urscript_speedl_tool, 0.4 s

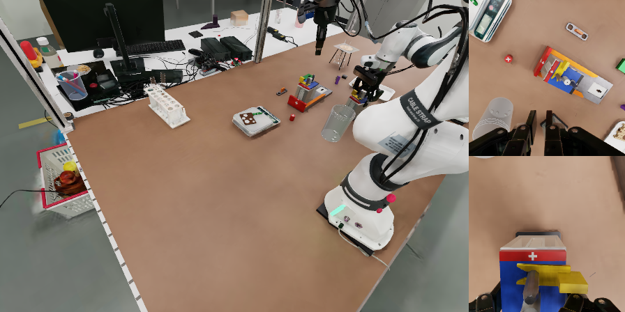R 676 586 926, -2 100 0, -41 0 91, 67. L 377 359 923, 22 97 11, 24 -16 96, 16. Camera 672, 6 75 66, 100 -8 0

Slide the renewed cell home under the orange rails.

speedl(in_tool([0.014, 0.101, -0.063, 0.00, -0.01, -0.14]), a=5) # right
rq_move(176) # right
speedl(in_tool([0.000, 0.000, 0.000, 0.00, 0.00, 0.00]), a=5) # left
rq_move(209) # left
